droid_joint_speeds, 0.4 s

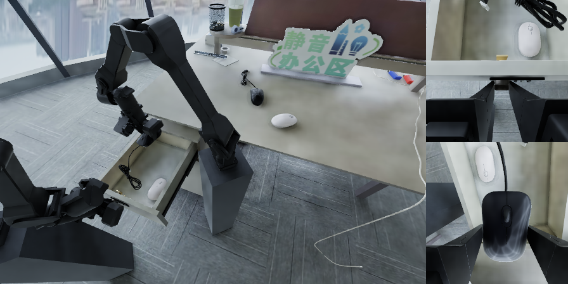R joints 44 122 74 -54 0 -83, 231 -90 -31, -14 -15 -98, 78 59 -20, 54. L joints -92 127 14 42 -22 -46, 57 94 -132, 36 -33 -87, -67 -74 0, 16. Camera -266 -167 471, 58 -23 -78, -36 -93 0

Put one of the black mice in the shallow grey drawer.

[-0.05, 0.51, -0.44, 0.94, 0.01, -0.05, 0.54, 0.00, 0.00, 0.00, 0.00, 0.00, 0.00, 1.00]
